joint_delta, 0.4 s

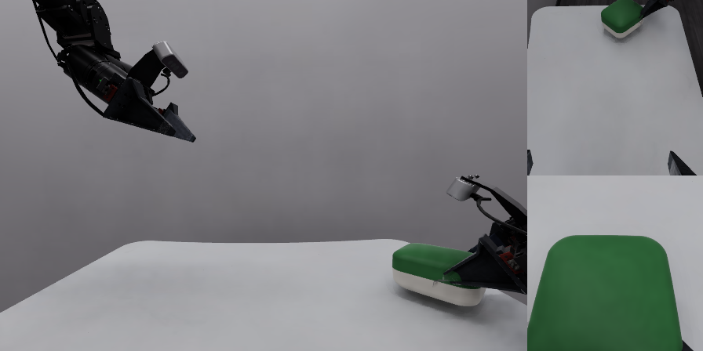R joints -17 100 20 24 -44 -46, 299 -276 51, 58 54 -61, 67 -75 -2, 77. L joints -6 103 86 -62 53 82, 351 127 250, -1 -81 -58, -100 2 -1, 87. Camera -33 -11 195, 100 1 -4, 1 -100 -1

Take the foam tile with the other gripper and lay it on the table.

R498522496526498495489 L500500500500500500501
